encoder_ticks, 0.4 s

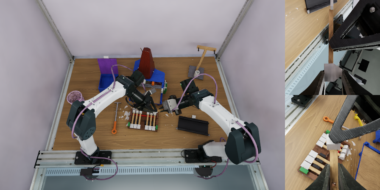R joints 21 76 54 -44 -55 -84, 208 -76 188, -8 84 -53, 90 28 32, 9. L joints -38 102 85 -60 57 -24, 196 -31 205, -43 -73 -53, -13 -53 84, 20. Camera -146 26 968, 50 0 -87, -1 -100 -1
2292,2918,2662,1550,1424,1096,9,1613,3207,3013,1361,2701,1776,20

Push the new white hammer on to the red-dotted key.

2291,2918,2665,1553,1419,1096,0,1612,3212,3019,1372,2699,1769,0
